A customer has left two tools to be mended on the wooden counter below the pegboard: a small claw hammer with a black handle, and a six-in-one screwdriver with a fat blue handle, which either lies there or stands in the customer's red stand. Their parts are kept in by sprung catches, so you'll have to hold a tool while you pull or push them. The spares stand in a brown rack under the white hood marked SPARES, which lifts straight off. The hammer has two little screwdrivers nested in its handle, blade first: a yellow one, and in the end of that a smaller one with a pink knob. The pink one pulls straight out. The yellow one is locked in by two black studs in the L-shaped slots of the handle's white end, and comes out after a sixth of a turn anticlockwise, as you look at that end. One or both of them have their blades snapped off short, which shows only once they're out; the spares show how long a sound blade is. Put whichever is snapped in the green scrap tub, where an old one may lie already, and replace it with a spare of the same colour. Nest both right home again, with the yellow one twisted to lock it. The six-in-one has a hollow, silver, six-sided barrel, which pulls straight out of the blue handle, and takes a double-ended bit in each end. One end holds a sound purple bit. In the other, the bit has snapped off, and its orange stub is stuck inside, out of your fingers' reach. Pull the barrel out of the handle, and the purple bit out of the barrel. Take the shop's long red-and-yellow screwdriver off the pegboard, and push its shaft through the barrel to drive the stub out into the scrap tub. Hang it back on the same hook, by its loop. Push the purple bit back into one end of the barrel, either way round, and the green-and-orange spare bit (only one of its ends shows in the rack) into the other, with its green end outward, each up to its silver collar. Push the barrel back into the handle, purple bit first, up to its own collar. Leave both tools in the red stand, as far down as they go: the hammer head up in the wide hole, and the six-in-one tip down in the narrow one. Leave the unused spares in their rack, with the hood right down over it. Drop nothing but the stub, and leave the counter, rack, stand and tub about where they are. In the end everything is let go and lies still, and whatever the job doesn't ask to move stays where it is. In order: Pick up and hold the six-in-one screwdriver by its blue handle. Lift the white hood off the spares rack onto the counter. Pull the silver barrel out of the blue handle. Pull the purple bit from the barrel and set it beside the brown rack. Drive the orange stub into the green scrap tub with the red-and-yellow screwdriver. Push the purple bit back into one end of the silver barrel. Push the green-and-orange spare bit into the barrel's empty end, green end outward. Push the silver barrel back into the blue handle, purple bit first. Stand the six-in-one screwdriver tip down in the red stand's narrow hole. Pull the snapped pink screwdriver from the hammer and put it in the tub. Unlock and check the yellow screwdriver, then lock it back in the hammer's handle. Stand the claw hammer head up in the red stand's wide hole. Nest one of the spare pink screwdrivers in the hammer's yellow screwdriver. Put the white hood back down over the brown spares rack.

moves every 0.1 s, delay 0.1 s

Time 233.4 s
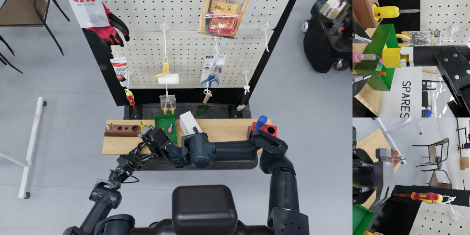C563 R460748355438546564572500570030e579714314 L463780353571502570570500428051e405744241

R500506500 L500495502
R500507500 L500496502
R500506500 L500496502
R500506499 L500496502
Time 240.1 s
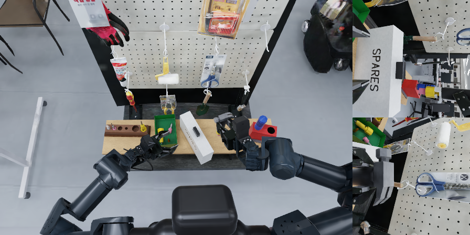C563 R540719354468546583594500535030e635696275 L492757352581532549551501414068e395733258

R538501500500506499490 L517486502498503503500
R522501499 L511489503
R523501499501503500490 L511491503500502501500
R530501498501504500490 L514491502499503503500
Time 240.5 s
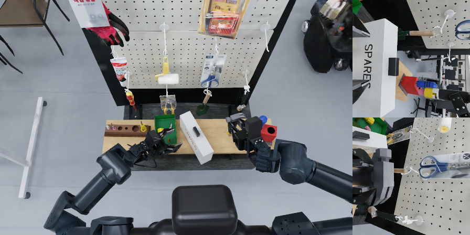C563 R552719354473546585595500530030e639691264 L496753353582536545548500412068e397733263

R537504499499505499490 L517487503499503503500
R522503499 L512490503
R524502500500504500490 L512491503500502501500
R531502499500505500490 L514491502498503503500
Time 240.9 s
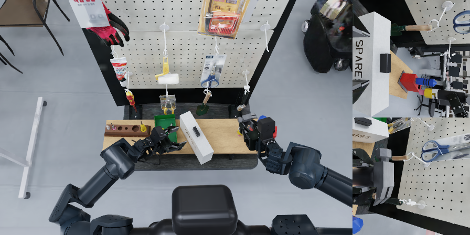C563 R562720354477546586597500526030e641686255 L501750353582539542546500411068e400734269

R538504499500505499490 L516487503498503503500
R524503499500503500490 L511490503
R525504499499504500490 L504495503
R531504499500504500490
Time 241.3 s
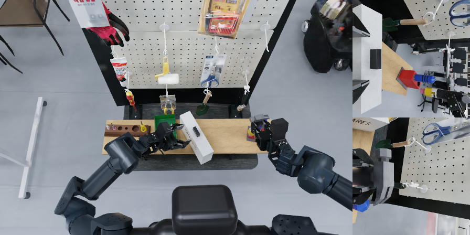C563 R575721354482546587598500520030e642679244 L506747354582543538543500410068e403734276

R539504500500506499490e496479479
R524504499499504500490e497485489
R522508500500504500490
R529512500500505500490
